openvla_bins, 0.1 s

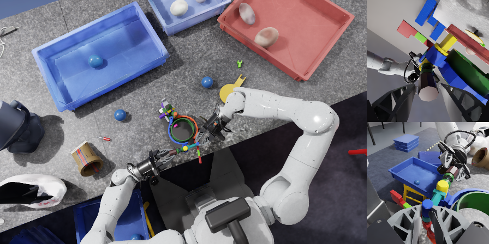R 73 90 1073, -60 72 36, -73 -67 13, 13. L -55 142 1079, 86 -50 -7, -29 -60 75, 32. Camera 1257, 0 -24 -97

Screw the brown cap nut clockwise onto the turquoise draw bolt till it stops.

128 128 128 128 128 128 0 128 128 128 116 133 126 105
